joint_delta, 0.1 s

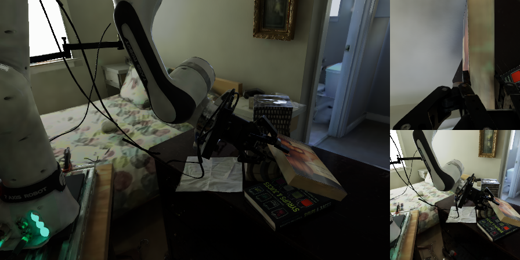R joints 19 15 -16 -140 -128 132 63, 583 -93 191, 73 -57 -39, -41 10 -91, 31. Camera 267 -551 525, 20 88 -44, 97 -25 -6

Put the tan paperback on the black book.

R492567509540503516513469
